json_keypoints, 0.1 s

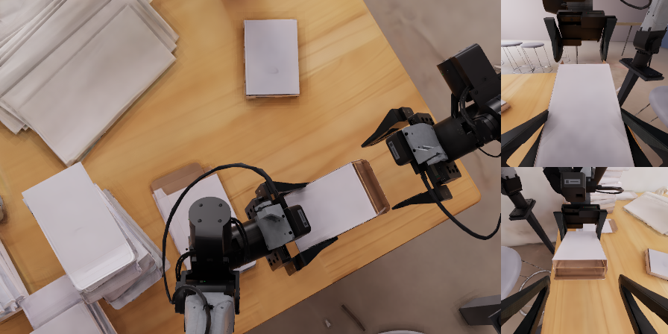R 299 -166 121, 10 84 -53, 99 -12 -1, 97. L 306 -53 80, -12 -97 -23, -99 12 2, 86. Camera 206 120 1264, 17 -11 -98, -52 -86 0
{"right": {"points": [287.4, -266.8, 184.4, 241.0, -158.6, 121.4, 357.4, -172.5, 120.8]}, "left": {"points": [320.6, 62.8, 107.4, 253.0, -46.6, 80.8, 358.6, -59.6, 78.9]}}

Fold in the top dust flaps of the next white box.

{"right": {"points": [281.8, -262.1, 182.9, 232.6, -153.5, 122.6, 349.8, -166.0, 119.7]}, "left": {"points": [320.6, 62.8, 107.4, 254.7, -46.8, 80.8, 356.8, -59.4, 78.9]}}
